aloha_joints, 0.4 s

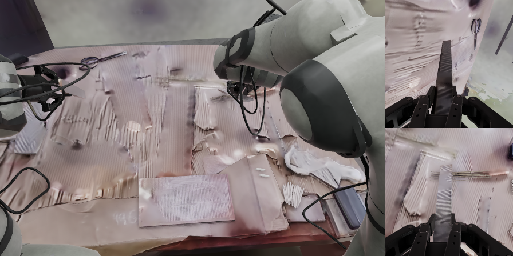R joints 64 22 -51 -124 37 152 -26, 620 -165 176, 31 6 -95, 22 -98 1, 33. L joints -3 1 25 -135 -81 139 -1, 584 420 254, 67 -41 -61, 71 12 70, 36. Camera -113 46 838, 66 -3 -75, -5 -100 0
[-0.060, 0.010, 0.440, -2.362, -1.419, 2.433, -0.012, 0.41, 1.116, 0.391, -0.895, -2.161, 0.640, 2.659, -0.461, 0.37]

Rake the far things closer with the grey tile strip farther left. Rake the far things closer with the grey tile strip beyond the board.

[-0.057, 0.233, 0.431, -2.108, -1.482, 2.377, -0.048, 0.00, 0.816, 0.337, -0.560, -2.208, 1.102, 2.797, -1.155, 0.00]
